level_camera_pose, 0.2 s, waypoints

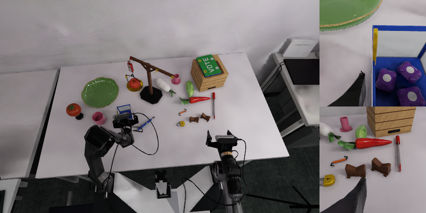R 284 902 341, -2 36 93, 100 3 1, 99. L -234 996 488, -21 49 85, 97 1 23, 96. Camera 1034, -2 87 49, 100 3 0
R571726335498536593600503501099 L441749372479549585597501523096

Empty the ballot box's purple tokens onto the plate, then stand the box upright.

R571725335498536593600503501099 L442749372480550584597500523071
